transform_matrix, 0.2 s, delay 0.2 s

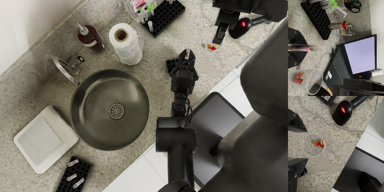R 266 -195 163, 0 0 -100, -50 86 0, 55. L 302 -91 91, 56 -75 -34, -80 -60 0, 12. Camera 139 145 873, 20 -1 -98, -67 -73 -13
right matrix: -0.864 -0.504 0.004 0.266 -0.504 0.864 0.000 -0.195 -0.003 -0.002 -1.000 0.163; gripper: 0.055
left matrix: 0.204 -0.800 0.564 0.302 -0.274 -0.600 -0.751 -0.091 0.940 -0.001 -0.342 0.091; gripper: 0.012

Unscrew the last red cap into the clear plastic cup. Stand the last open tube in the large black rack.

right matrix: -0.865 -0.503 -0.001 0.265 -0.503 0.865 0.000 -0.196 0.000 0.000 -1.000 0.162
left matrix: 0.233 -0.734 0.639 0.322 -0.236 -0.680 -0.695 -0.068 0.944 0.011 -0.331 0.094; gripper: 0.000
